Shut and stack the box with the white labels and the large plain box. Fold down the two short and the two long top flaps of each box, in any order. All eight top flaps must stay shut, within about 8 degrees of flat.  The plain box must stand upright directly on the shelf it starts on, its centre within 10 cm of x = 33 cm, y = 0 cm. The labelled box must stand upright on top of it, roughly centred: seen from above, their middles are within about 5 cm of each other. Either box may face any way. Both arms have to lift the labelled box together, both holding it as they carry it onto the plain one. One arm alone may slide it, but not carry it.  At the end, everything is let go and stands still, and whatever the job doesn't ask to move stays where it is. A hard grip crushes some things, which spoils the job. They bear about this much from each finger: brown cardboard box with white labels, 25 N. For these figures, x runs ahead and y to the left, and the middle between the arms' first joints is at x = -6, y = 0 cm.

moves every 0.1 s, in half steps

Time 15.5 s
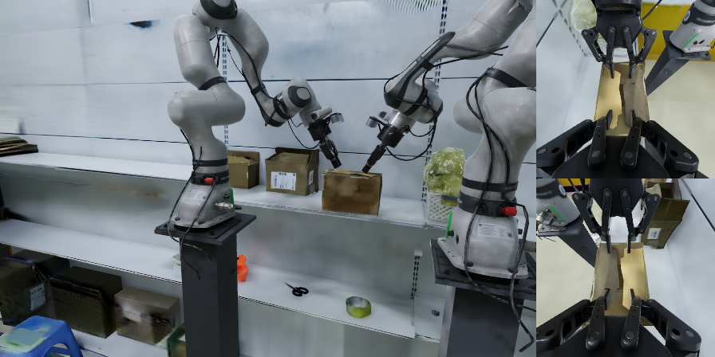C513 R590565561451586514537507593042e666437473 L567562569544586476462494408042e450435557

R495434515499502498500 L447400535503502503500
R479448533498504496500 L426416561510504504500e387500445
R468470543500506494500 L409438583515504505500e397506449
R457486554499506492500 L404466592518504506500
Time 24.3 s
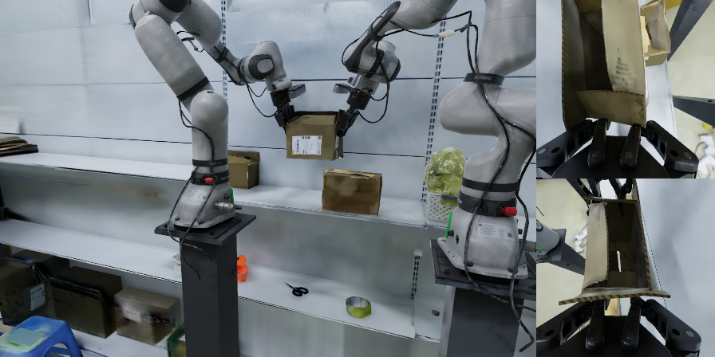C513 R573537588464591520547500588042e626430470 L526536608528595512454524414042e420436529

R532496452499496503500 L557496440498496496500
R533496454502496504500 L559496439
R531498455502496504500 L559496439501496497500
R533498454502496504500 L560496441
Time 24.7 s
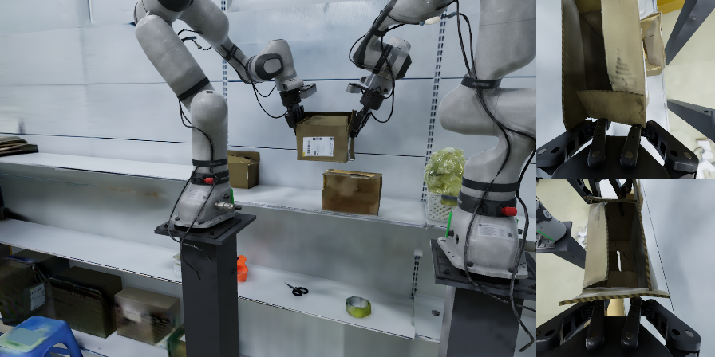C513 R583537578464591519545500589042e616430457 L535536597528595513457524413042e422435528

R532498452 L560498441498496496500
R530496453500496504500 L558496441
R530496453 L558496441498498496500
R530496453502496504500 L558494441501496497500
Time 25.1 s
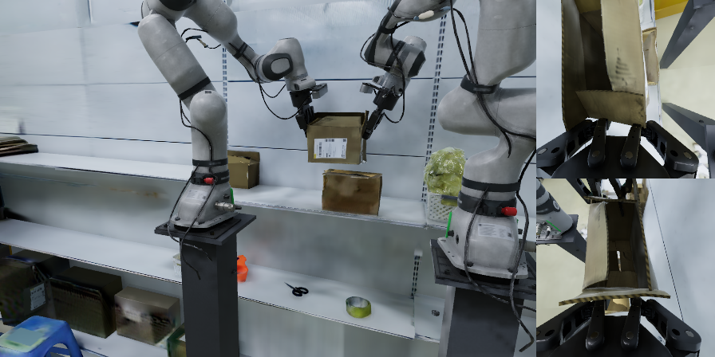C513 R593537569463591517542500591042e612431448 L544537587528595513459524412042e426433529

R529498456502496504500 L557496444
R524502460 L552500448499498498500
R517504467502496504500 L547502457498498496500
R513502473 L543502463
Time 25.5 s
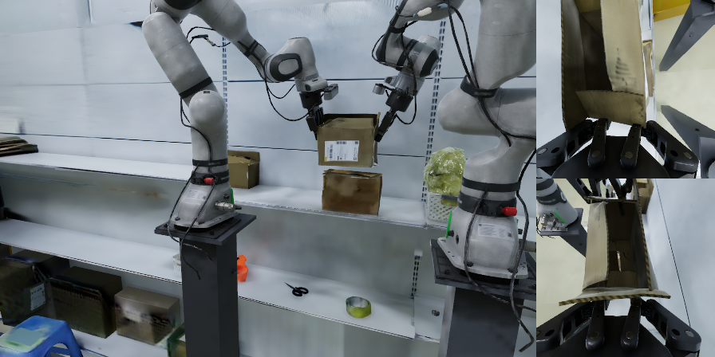C513 R601538561463591517540499592042e609432441 L552538578527595514461524411042e431431529

R505502476 L536500468
R496500484 L528496478498498496500
R489506494 L520502485
R486512497 L515508494
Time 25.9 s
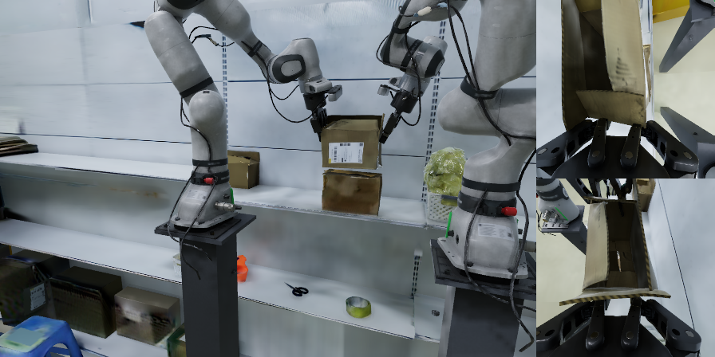C513 R603540558463591517539499592042e609433438 L554539574527595514462524411042e434431529

R485516500 L513512495
R483514501 L514510497
R484512502 L514508497
R485512500 L516508496
